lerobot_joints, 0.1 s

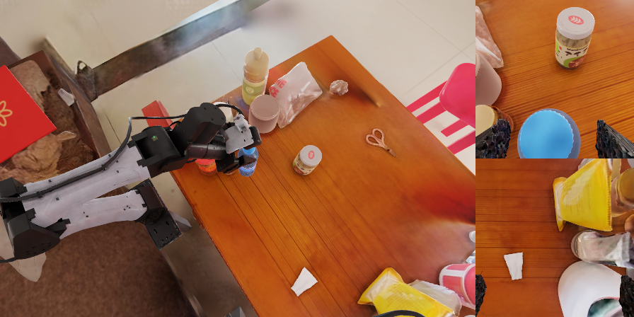R joints -14 78 99 -84 -5 -11, 278 -281 301, 47 -2 -88, -3 -100 1, 94. L joints -2 58 46 -29 14 12, 309 179 187, 72 -26 -64, -35 -94 -1, 61. Camera 152 -1 796, 19 27 -94, 82 -57 0
{"right_j1.pos": -14.0, "right_j2.pos": 77.8, "right_j3.pos": 99.4, "right_j4.pos": -84.0, "right_j5.pos": -5.0, "right_j6.pos": -11.0, "right_grip.pos": 100, "left_j1.pos": -1.8, "left_j2.pos": 57.6, "left_j3.pos": 45.7, "left_j4.pos": -28.8, "left_j5.pos": 13.8, "left_j6.pos": 11.9, "left_grip.pos": 64}

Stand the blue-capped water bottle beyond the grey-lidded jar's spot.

{"right_j1.pos": -14.0, "right_j2.pos": 77.8, "right_j3.pos": 99.4, "right_j4.pos": -84.0, "right_j5.pos": -5.0, "right_j6.pos": -11.0, "right_grip.pos": 100, "left_j1.pos": -1.6, "left_j2.pos": 58.6, "left_j3.pos": 45.6, "left_j4.pos": -28.6, "left_j5.pos": 13.2, "left_j6.pos": 11.4, "left_grip.pos": 63}
